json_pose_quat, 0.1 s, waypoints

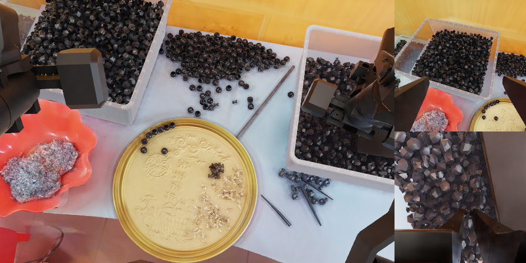R 447 -233 79, 17 -6 -98, -27 -96 1, 8. L 341 243 316, 73 19 -65, 24 -97 -1, 86. Camera 166 6 657, 34 7 -94, 20 -98 0
{"right": {"position": [0.447, -0.233, 0.079], "rotation": [0.017, 0.987, -0.135, 0.086], "gripper": 0.008}, "left": {"position": [0.341, 0.243, 0.316], "rotation": [0.055, -0.902, -0.109, -0.413], "gripper": 0.086}}

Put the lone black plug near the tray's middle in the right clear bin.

{"right": {"position": [0.449, -0.236, 0.077], "rotation": [0.017, 0.987, -0.136, 0.084], "gripper": 0.001}, "left": {"position": [0.341, 0.242, 0.316], "rotation": [0.053, -0.902, -0.106, -0.415]}}
